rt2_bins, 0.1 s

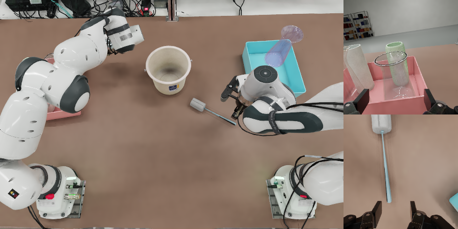R 304 -300 118, 2 -2 -100, 81 -59 3, 48. L 593 478 162, -16 95 -26, 98 12 -15, 86. Camera -62 -14 1057, 35 2 -94, 0 -100 -2

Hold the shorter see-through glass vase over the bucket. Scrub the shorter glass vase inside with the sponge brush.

0 127 129 125 128 128 128 113 125 130 126 133 125 128 0
